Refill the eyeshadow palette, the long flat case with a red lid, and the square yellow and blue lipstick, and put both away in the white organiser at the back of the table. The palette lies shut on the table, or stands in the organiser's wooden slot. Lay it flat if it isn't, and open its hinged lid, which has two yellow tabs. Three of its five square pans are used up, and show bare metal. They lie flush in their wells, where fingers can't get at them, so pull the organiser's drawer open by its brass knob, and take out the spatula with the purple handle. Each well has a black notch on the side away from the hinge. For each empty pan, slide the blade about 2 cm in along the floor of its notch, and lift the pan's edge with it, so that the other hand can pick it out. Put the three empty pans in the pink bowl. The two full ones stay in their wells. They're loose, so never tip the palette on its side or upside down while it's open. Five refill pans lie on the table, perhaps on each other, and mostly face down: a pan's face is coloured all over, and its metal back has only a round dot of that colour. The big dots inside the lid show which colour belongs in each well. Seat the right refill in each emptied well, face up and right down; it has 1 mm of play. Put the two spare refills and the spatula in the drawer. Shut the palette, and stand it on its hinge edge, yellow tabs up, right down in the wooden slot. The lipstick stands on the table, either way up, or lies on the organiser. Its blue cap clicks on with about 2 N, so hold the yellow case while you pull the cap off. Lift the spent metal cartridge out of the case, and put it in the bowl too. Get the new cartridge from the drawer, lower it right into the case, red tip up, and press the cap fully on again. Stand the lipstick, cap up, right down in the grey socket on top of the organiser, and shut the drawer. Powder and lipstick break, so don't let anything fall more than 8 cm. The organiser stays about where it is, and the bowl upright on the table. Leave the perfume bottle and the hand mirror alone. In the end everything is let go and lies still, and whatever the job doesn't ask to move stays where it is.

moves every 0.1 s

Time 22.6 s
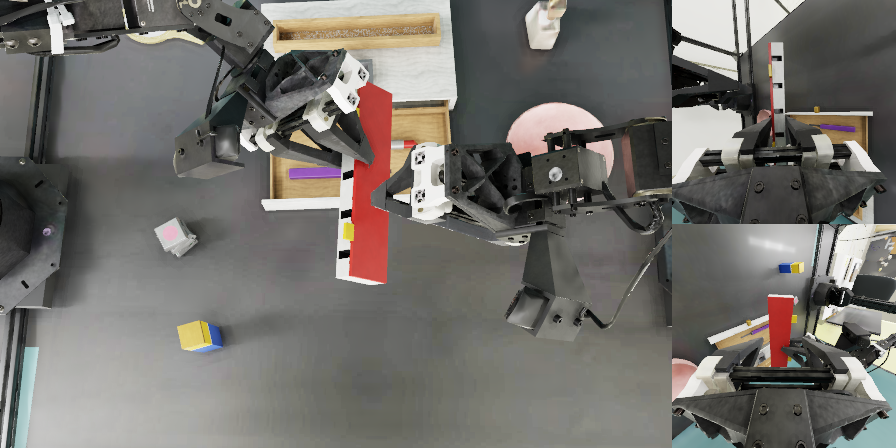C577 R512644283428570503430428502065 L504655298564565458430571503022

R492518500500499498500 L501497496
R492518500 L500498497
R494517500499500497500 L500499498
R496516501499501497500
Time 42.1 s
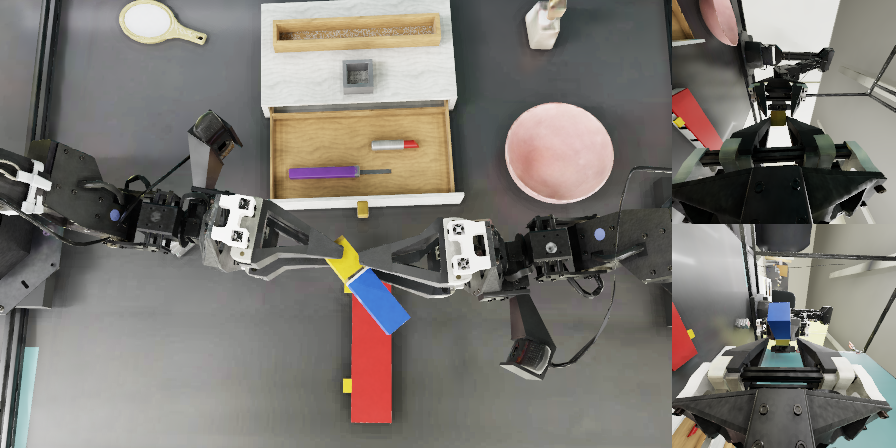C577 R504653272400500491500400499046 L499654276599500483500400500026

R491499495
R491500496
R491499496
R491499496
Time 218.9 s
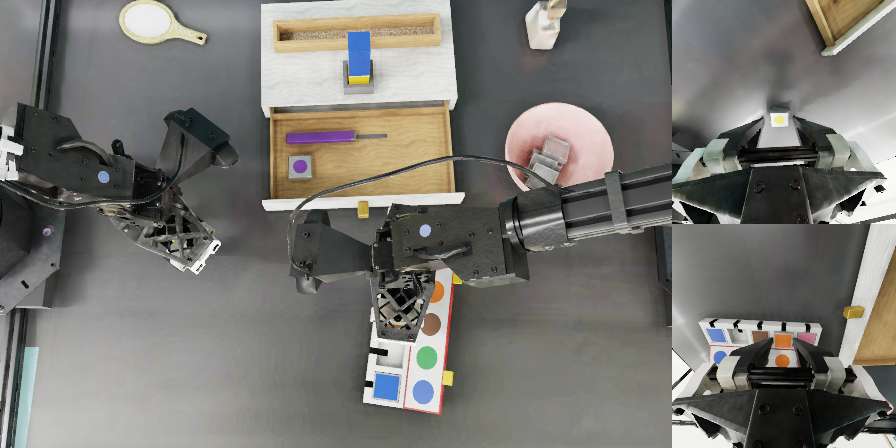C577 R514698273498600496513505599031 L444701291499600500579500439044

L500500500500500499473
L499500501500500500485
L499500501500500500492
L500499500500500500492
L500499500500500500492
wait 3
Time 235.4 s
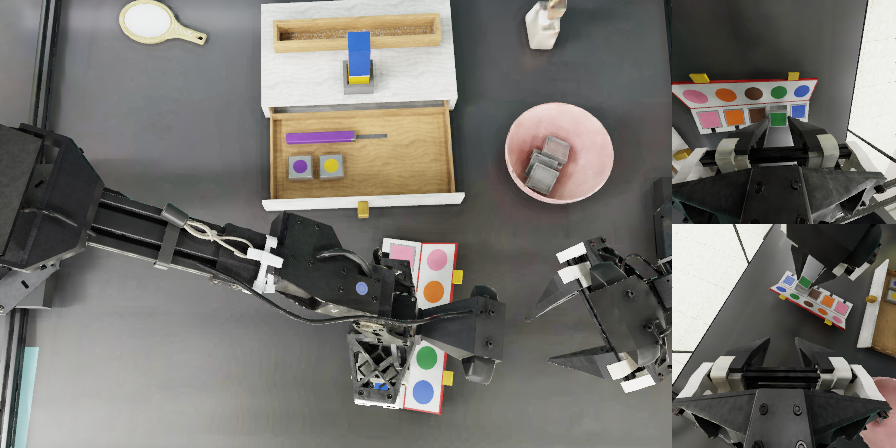C577 R553682257434571474463500593041 L511696254511598483485485402032

L503491499
L503493499
L503495498
L502497499
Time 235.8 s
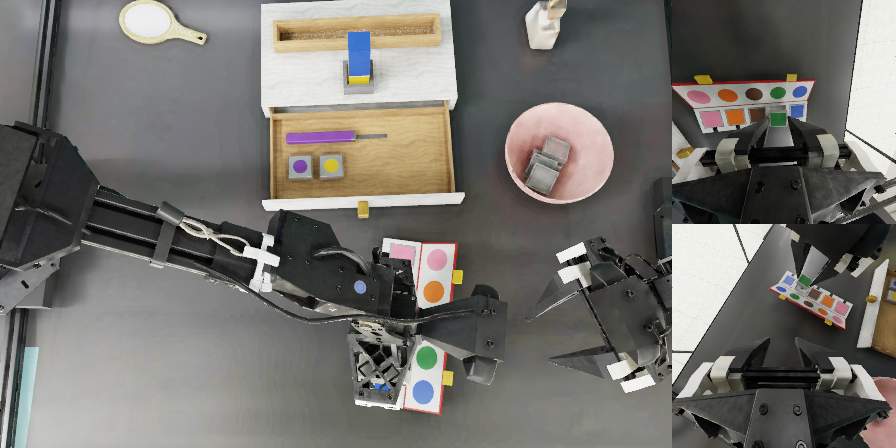C577 R553682257434571474463500593041 L512695254512598483485485402032

L501498500
hold
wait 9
L501503499
L501505499
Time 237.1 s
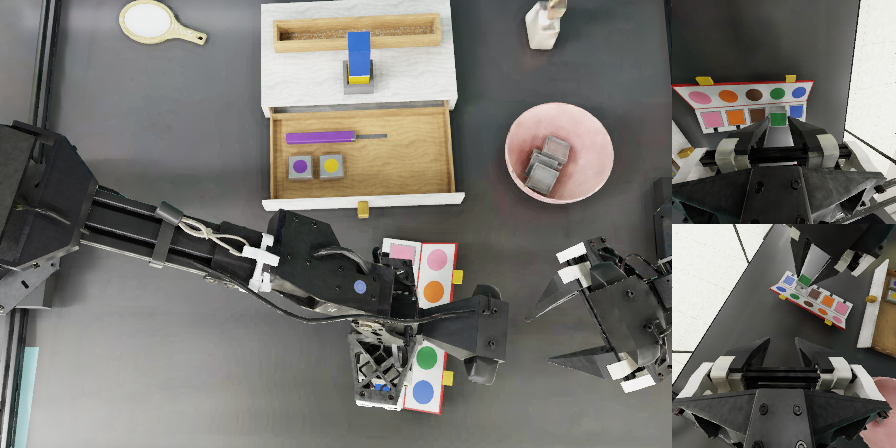C577 R553682257434571474463500593041 L512694254513598483485485402032

L501508498
L500511498500501501490
L499513498
L498516498501500503490
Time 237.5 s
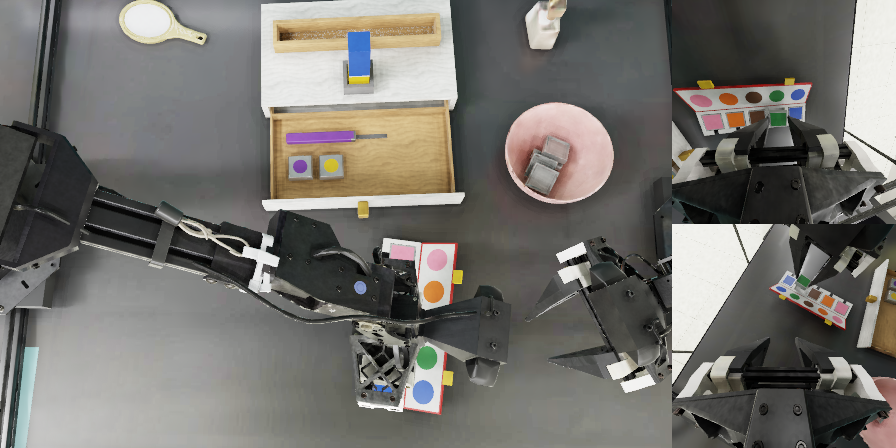C577 R553682257434571474463500593041 L513694253515597482484485403032

L498516499501500503490
L497516499501500503490
L496514500501500503490
L496513500
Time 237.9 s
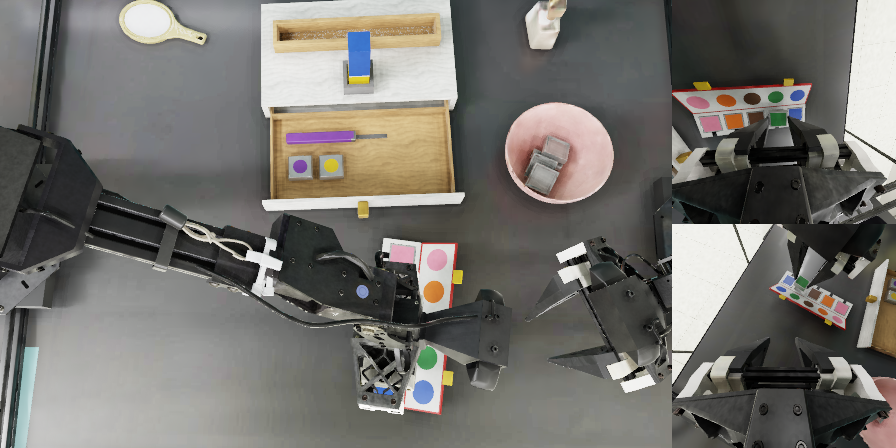C577 R553682257434571474463500593041 L513695253514597483483485403032

L496513502
L496513504
L496510505
L495509505
L495509505
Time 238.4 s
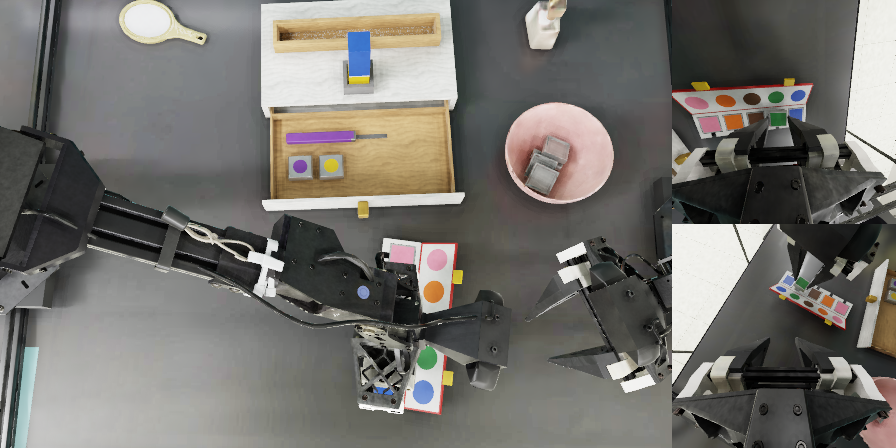C577 R553682257434571474463500593041 L513696253514598483483485403032

L493510506
L494510504504499505490
L495509503507499508490
L497509500510500509490
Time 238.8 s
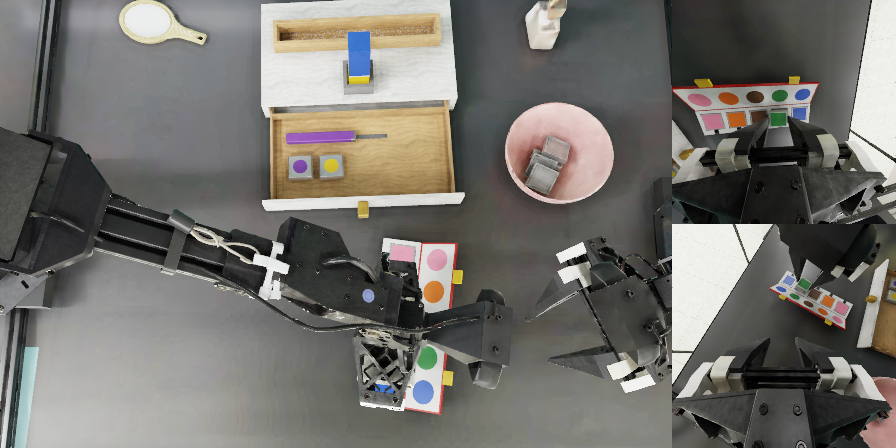C577 R553682257434571474463500593041 L512696254510599488485489402031

L498510498511501510490
L498508497507501507490
L497508500504500504490
L498507502
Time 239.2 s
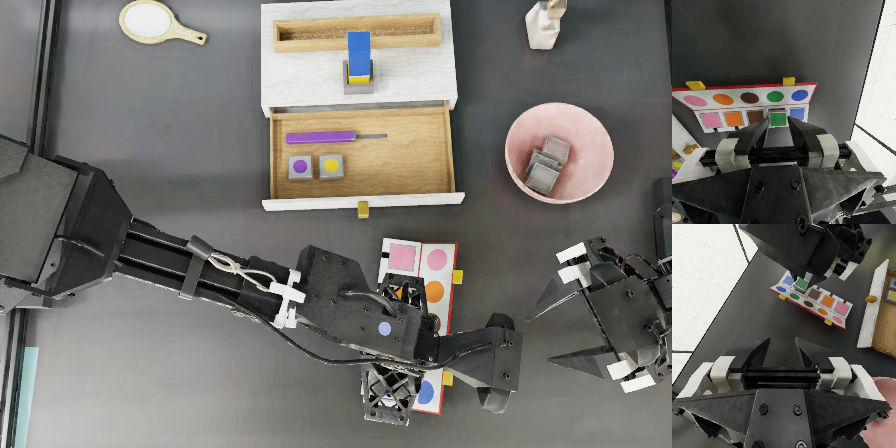C577 R553682257434571474463500593041 L512697253504600495483496401032

L498507503
L498507502
L498507502
L498505502
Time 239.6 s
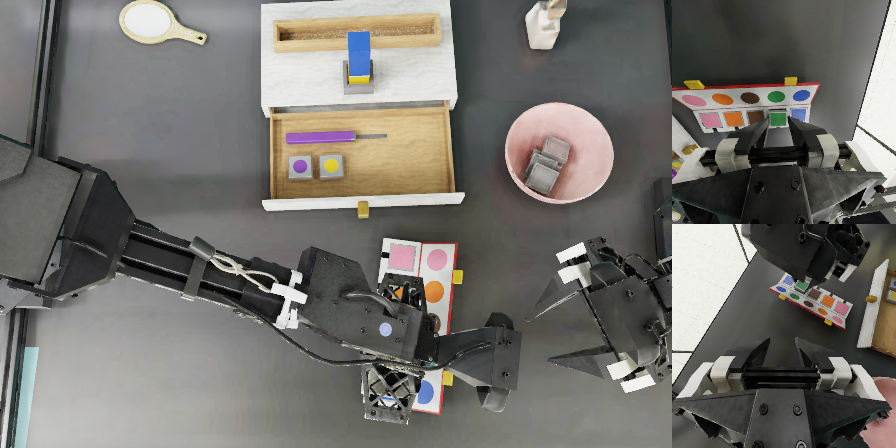C577 R553682257434571474463500593041 L512698253503600496484496401032

L499502501
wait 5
L500501502
L501502503
L501502504
L501503506
L501502504
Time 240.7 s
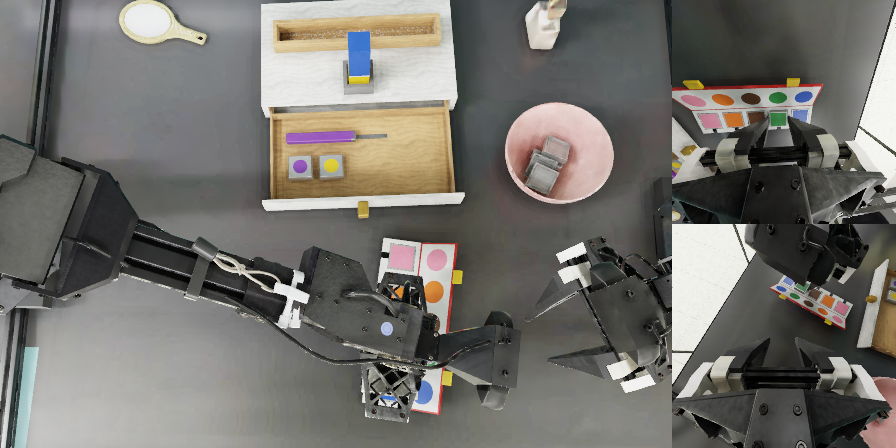C577 R553682257434571474463500593041 L512699254502600496484496401032

L501500503
L501500503
L501500503
L501500503
L501500504
L501500503
L501500503
L501500503
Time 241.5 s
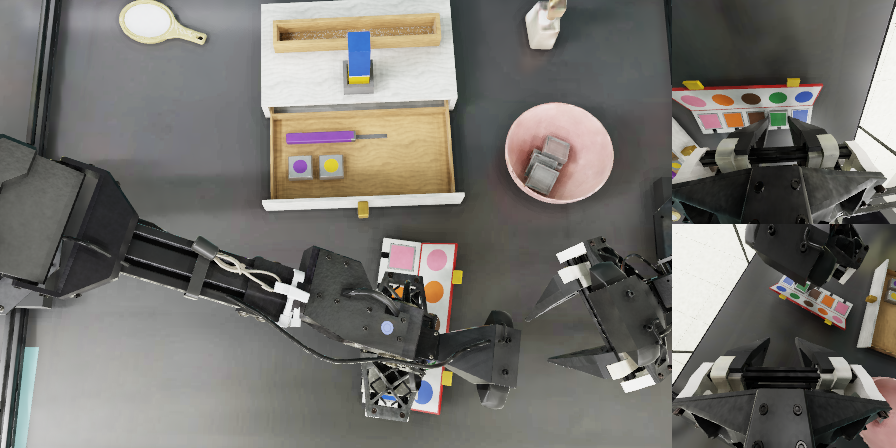C577 R553682257434571474463500593041 L512699254502600496484496401032

R485502503500503501460 L501500503500500499514
R470504506499506503460 L500501503500500500511
R471502506499506503473 L500499503500500500508
R470505507498506506492 L498485503
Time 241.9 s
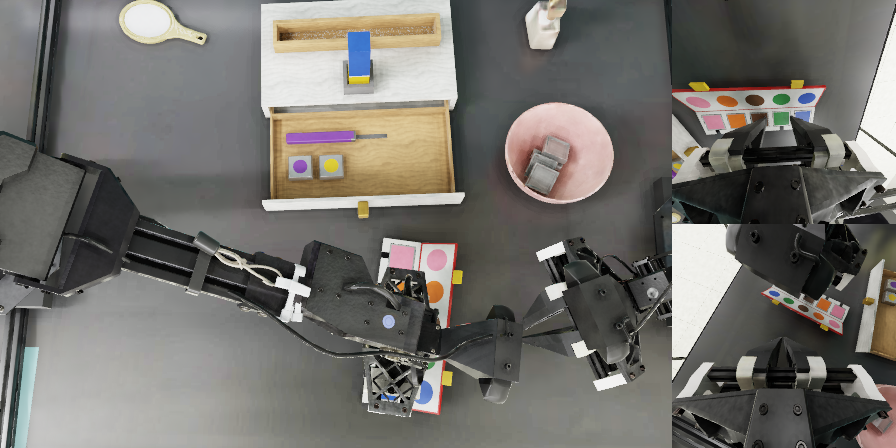C577 R546685258432570476467499594000 L512699255503600496485496401041

R467509507497506508500 L496470499
R472507506497505507500 L498468496
R476512506496504509500 L493460498499500497500
R479519504496504511500 L485458500499500496500
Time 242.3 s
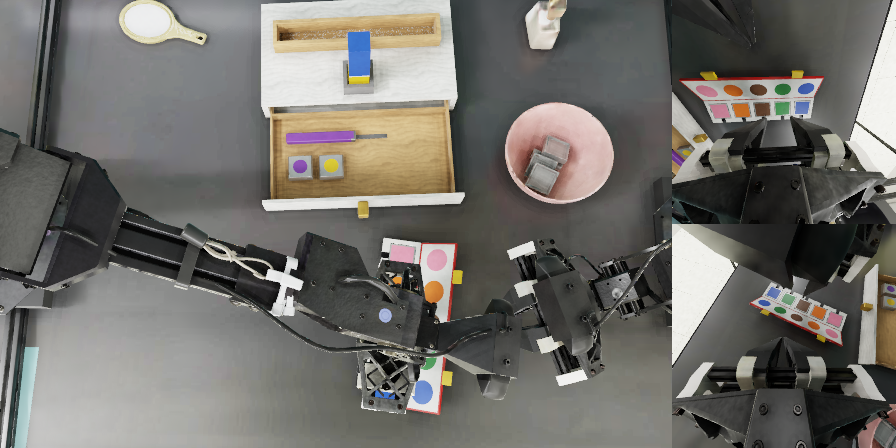C577 R538690259426563477471500596000 L509692256500600496485496401041

R485515505497504510500 L485465500499500497500
R492513504498502508500 L477474502
R497513505498502506500 L469480505
R498513505498502506500 L468482506
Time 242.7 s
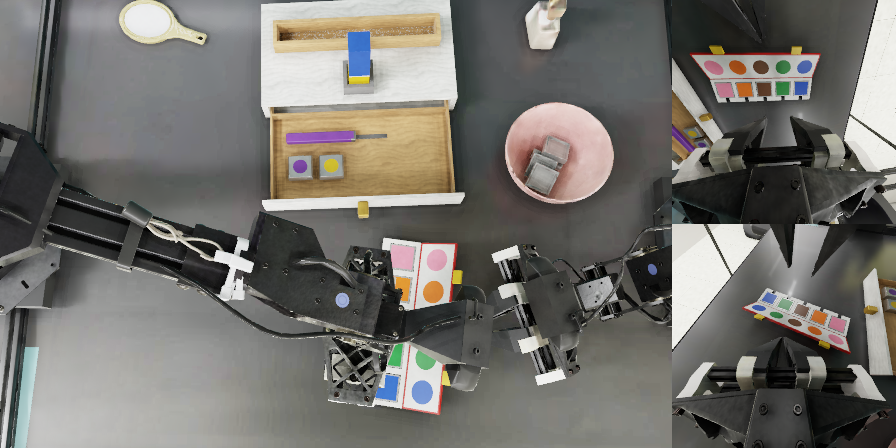C577 R534695259419554477473500596000 L501685258501600496485496401041

R500507505499502504500 L467480507500498497500
R502502506 L466480509500495496500
R503499505 L471481507500495496500
R503499505 L477482507501490494500
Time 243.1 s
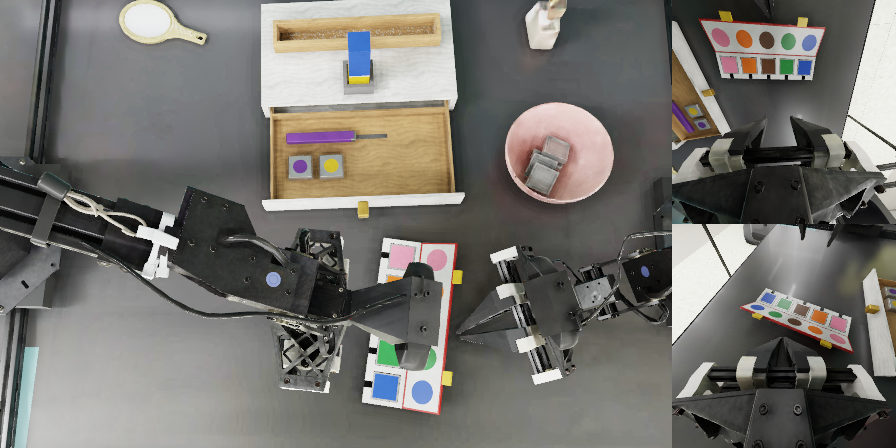C577 R533697259418552477473500596000 L491680262505600497491497400041

R503500505 L481482508501485492500
R502499505 L485482509501482490500
R502499503 L488483507501482490500
R501498502 L492489503501489493500
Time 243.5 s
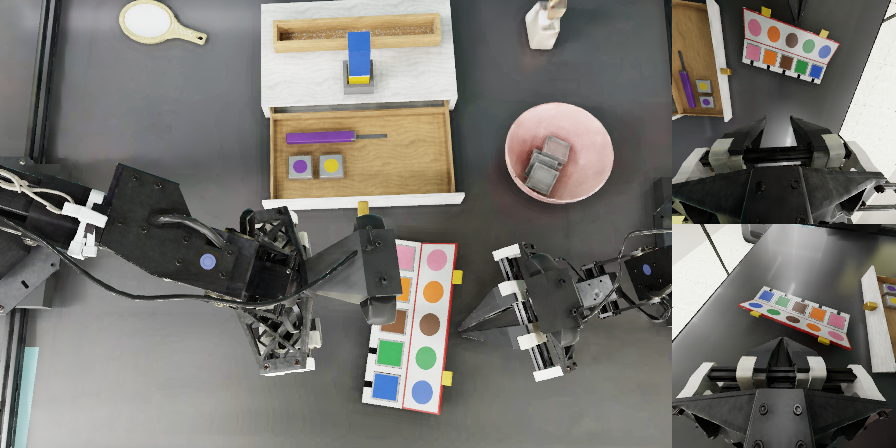C577 R534697260418553478474500597000 L487674267516599500513498401041

R500497501 L493491501501491494500
R499497500 L494492501501490494500
L494492499500490494500
L496494498500494496500
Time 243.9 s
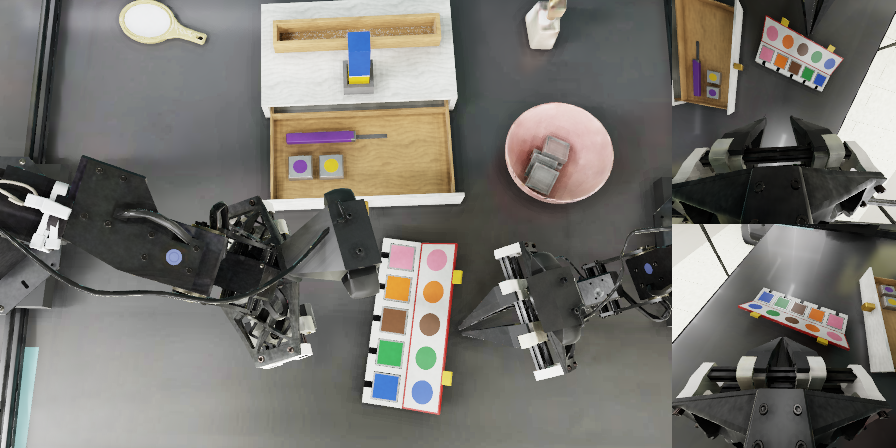C577 R534696260418552478474500597000 L486671269523597503527497404041

L496495497500495496500
L495495498500494496500
L494494498500493495500
L495494499500493495500
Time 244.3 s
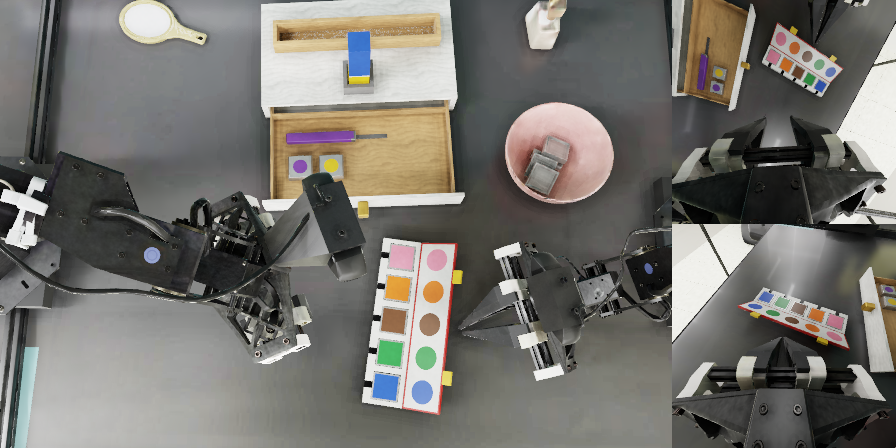C577 R534696260418552478474500597000 L485669270527596505536495407041

L496496498501496497500
L497499496
L497501495
L497501494
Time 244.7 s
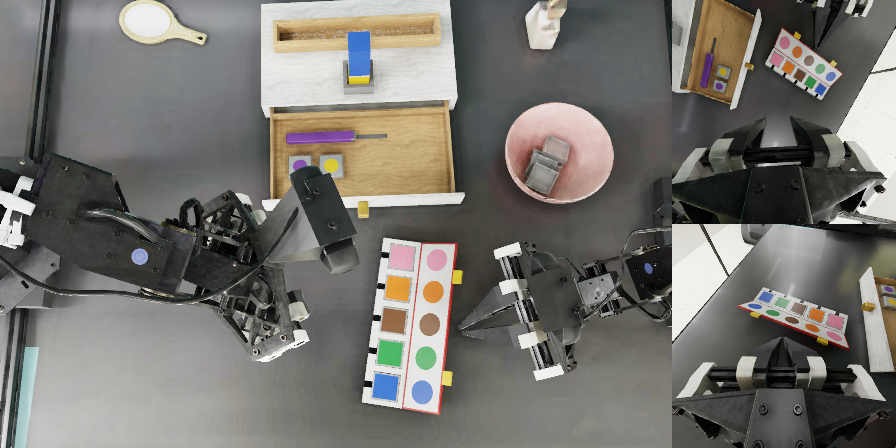C577 R534697260418552478474500597000 L485668271529595507539495408041

L497501494
L497500494
L498501496
L499501498
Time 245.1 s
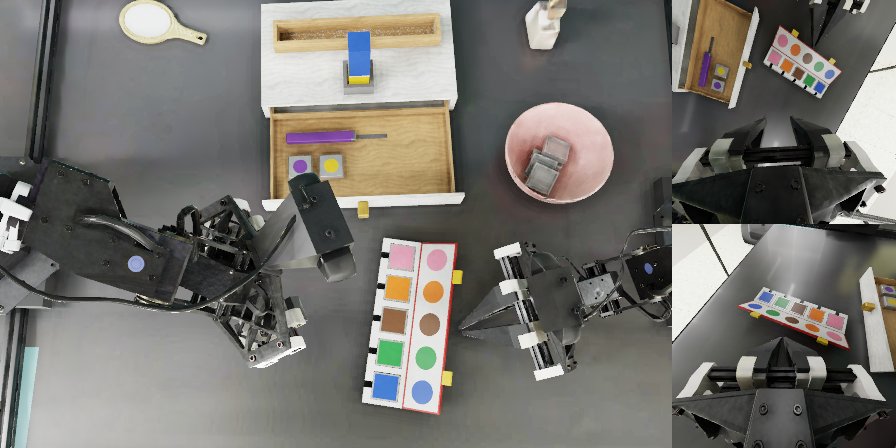C577 R534697260418552478474500597000 L484668270529595507538495408041

hold
hold
R491503501
R483505502500501499500
R479500503
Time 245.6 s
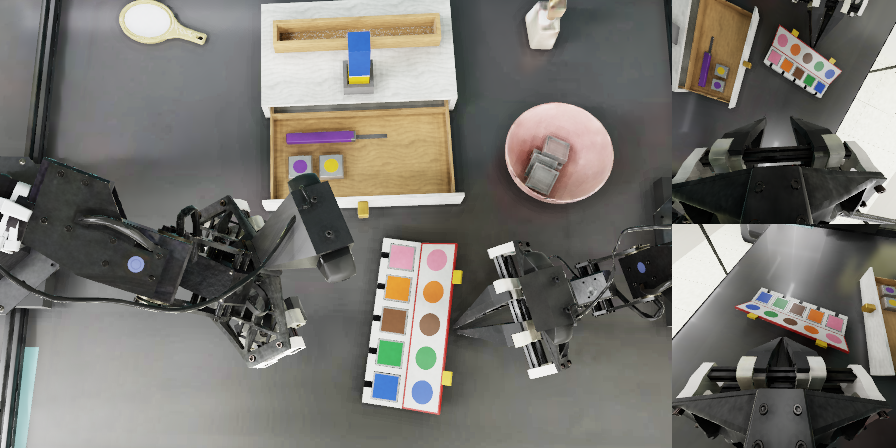C577 R532697261418553479474500597000 L484668270529595507538495408041

R480493502500502500500
R483485501500502498500
R484478499500502497500
R480478501502502491500
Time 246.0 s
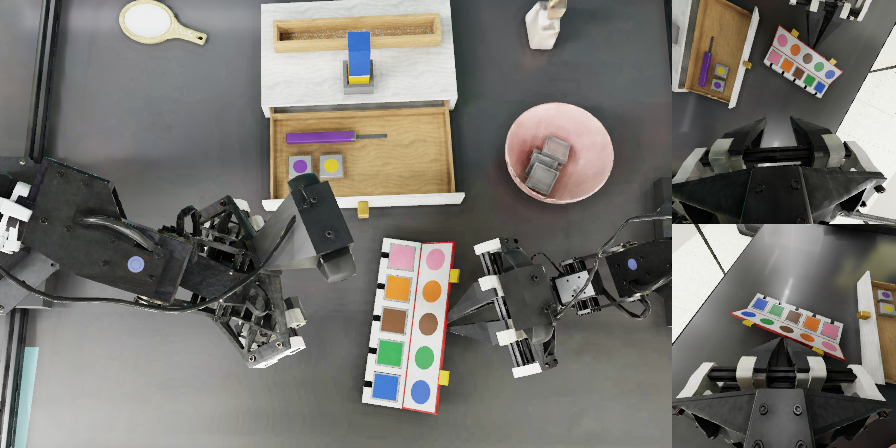C577 R528694261421558481476499597000 L484668270529595507538495408041

R475479501503503486500
R472483503504503483500
R470487503504503482500
R469492503503503482500
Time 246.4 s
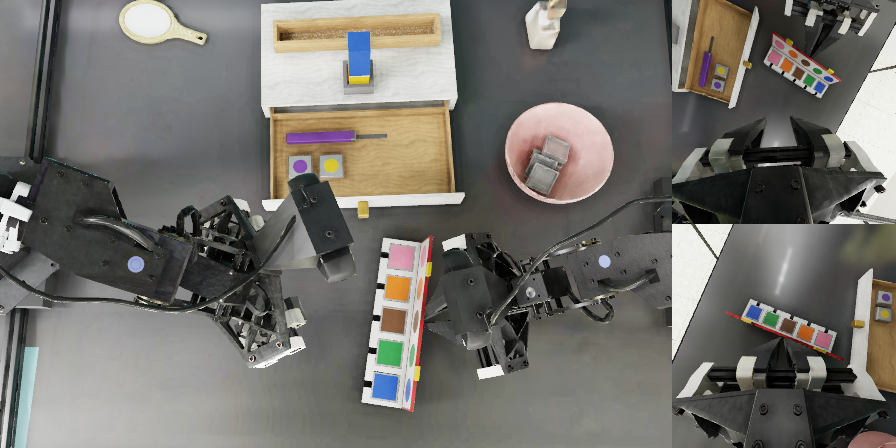C577 R520690263435575486478499598000 L484668270529595507538495408041

R469497503503503481500
R473505501502503482500
R477508501502502484500
R482505500501501489500
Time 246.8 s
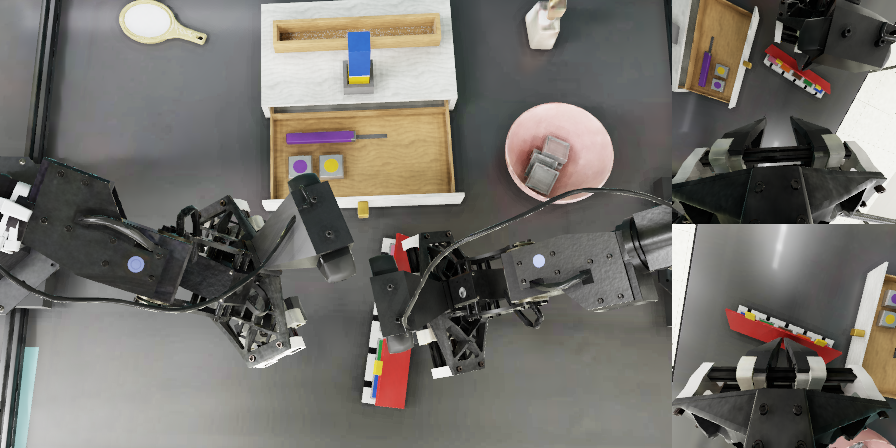C577 R514693264453588490481500598000 L484668270529595507538495408041

R485505500501501493500
R487505499501501495500
R488505500501501496500
R490502500
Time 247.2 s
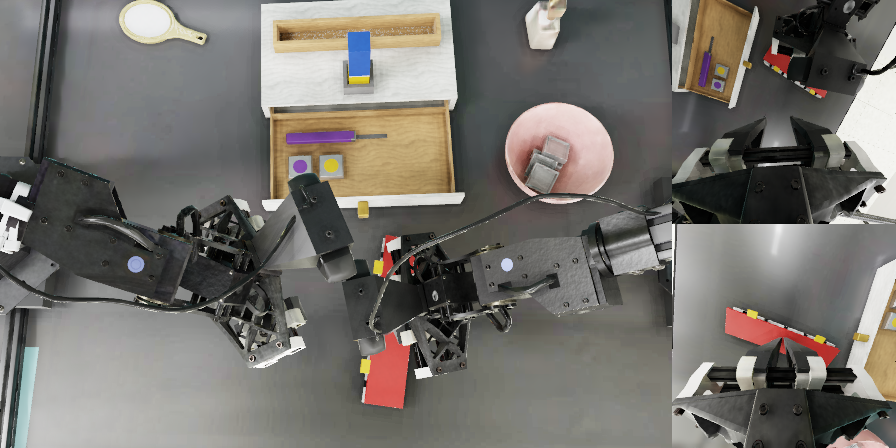C577 R512695264460591492481500598000 L484668270529595507538495408041

R490501499500501499500
R489502499500501498500
R489504500500502498500
R490503500500501498500
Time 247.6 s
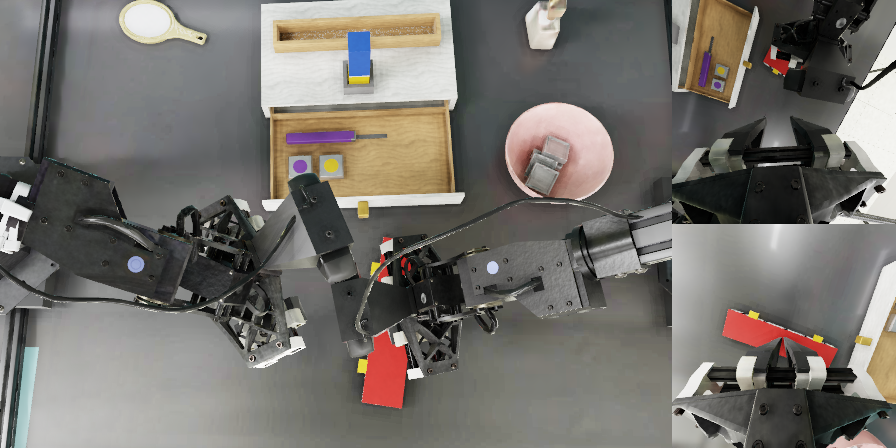C577 R510697264463593493481500598000 L484668270529595507538495408041

R492501500
R494501499
R495500500
R495500500
R495501500
R495500500
R495500500
R495500500
R495485500499502500500 L499496503499494497500
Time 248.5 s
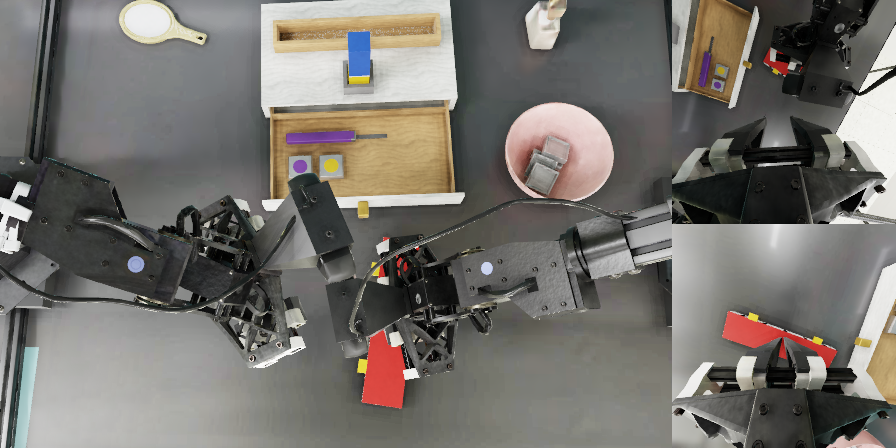C577 R510697264464593493481500598000 L484668270529595507539495408041

R495471500499503500500 L496492506498488493500
R494466500499503501500 L496492506499488493500
R491468501496510501500 L495491506499487492500
R493476503494516498500 L494489508499485491500
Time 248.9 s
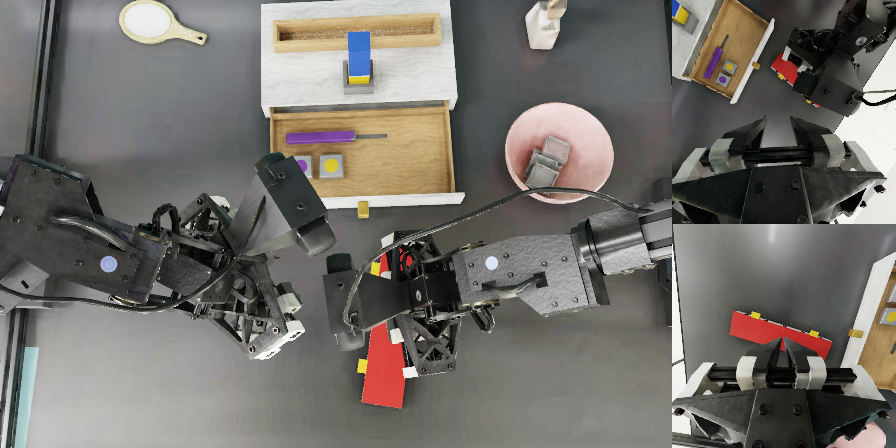C577 R511691264468594494489503599000 L483665272536593511554488417041

R493480503493520497500 L492488510498483490500
R493482503493521498500 L492487510498483489500
R493484503493521498540 L493488510498483489500
R493485503494521498540 L493489510498483489500
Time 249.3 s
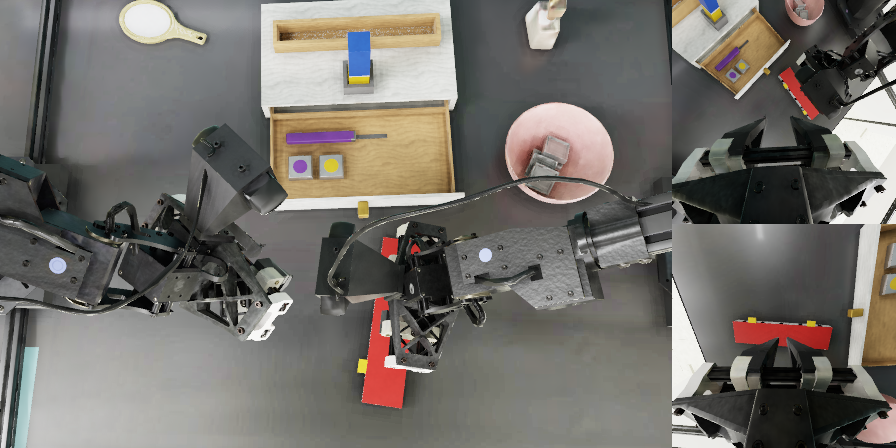C577 R512689266473596495515510598019 L481660275545588516570477432041

R494487503494521498540 L494489511497483489500
R494489503494521497536 L493489511497483489500
R494490504495521497523 L493489511497484489500
R494491503495522497510 L493490511497484489500
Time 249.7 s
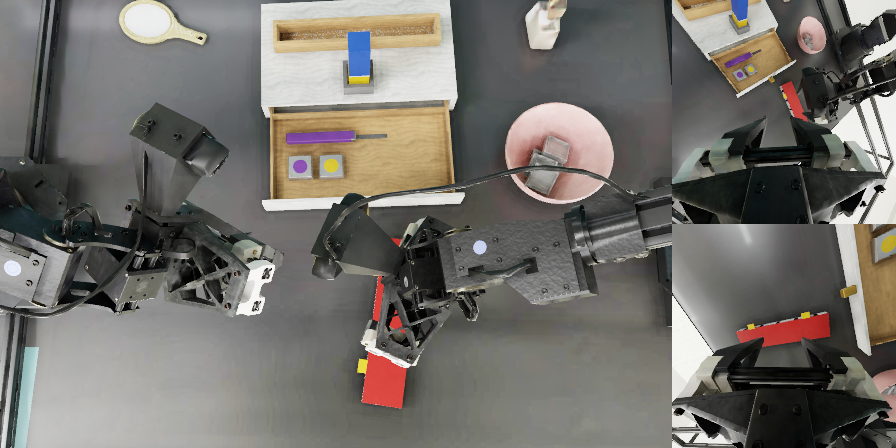C577 R512687267477597495542514590064 L479655278553581523579462452041

R494494503495522497500 L493490511497484488500
R495495503496521497500 L493491511497484488500
R495496503496521496500 L492492510497485489500
R496497504496521496500 L493492511497484489500
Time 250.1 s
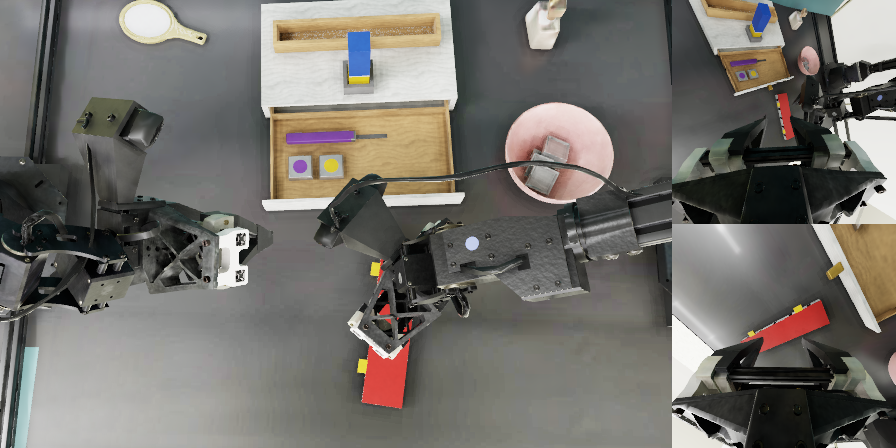C577 R513687268482598496565515574065 L477651281561574529579446473041

R496497504497521496500 L493492511497484489500
R495497504497522496500 L493492511497485489500
R496497503497521496500 L492493511497485489500
R495496504498521497500 L493493512497485489500
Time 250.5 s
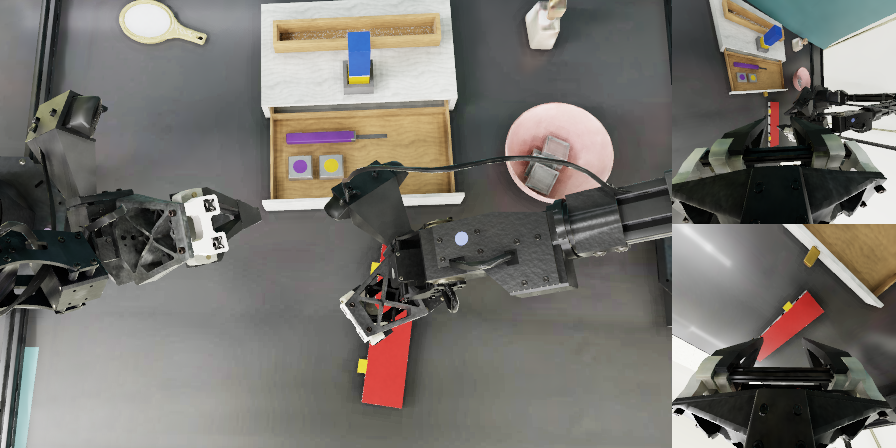C577 R514688269488599497584512554065 L475646284565567536573432495041

R496498504498522496500 L494497509499490494500
R496498504498522496500 L497501505501496498500
R496498504499522496500 L498504503
R496498504499522497500 L498505502503500502500
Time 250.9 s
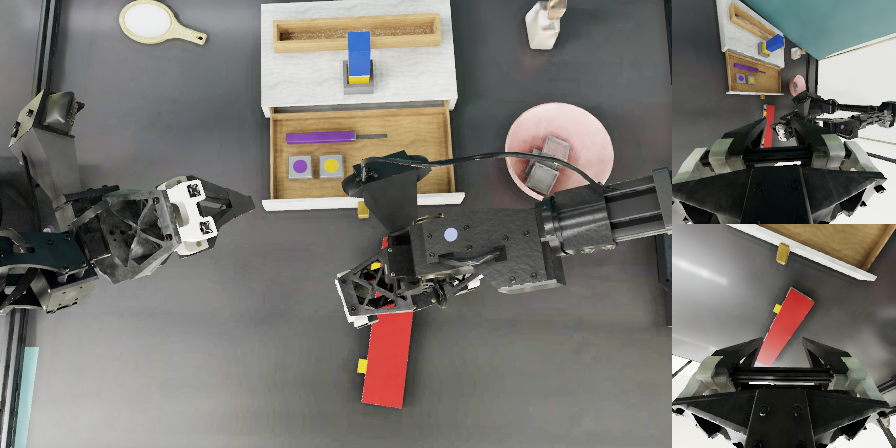C577 R515688271493600498596507528065 L475645286566564539570428501041

R497499503499521497500 L499505502503501502500
R497500504499521496500 L499505502502501502500
R496500504499522496500 L499505502
R497501504500522496500 L500504501
